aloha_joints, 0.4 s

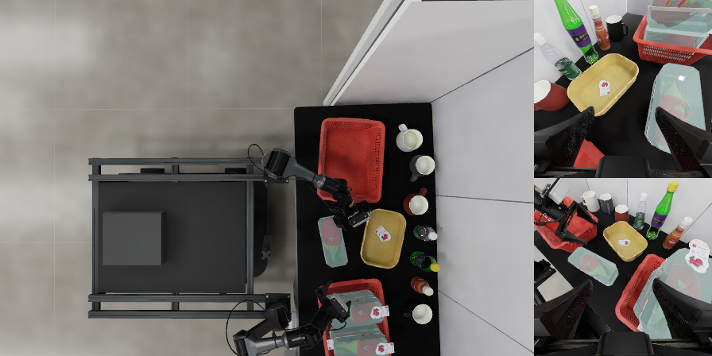R joints 13 55 -60 22 60 -30, 224 -173 259, 52 48 -70, 66 -75 -3, 98. L joints -24 81 -56 -40 37 67, 307 86 153, 38 -60 -70, -88 -47 -7, 99. Camera -14 244 2011, -2 1 -100, 100 -1 -2
[-0.423, 1.408, -0.978, -0.698, 0.641, 1.161, 0.99, 0.233, 0.957, -1.039, 0.384, 1.054, -0.517, 0.98]

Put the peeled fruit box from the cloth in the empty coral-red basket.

[-0.432, 1.301, -0.863, -0.753, 0.782, 1.304, 1.00, 0.140, 0.845, -1.025, 0.196, 1.084, -0.233, 1.00]
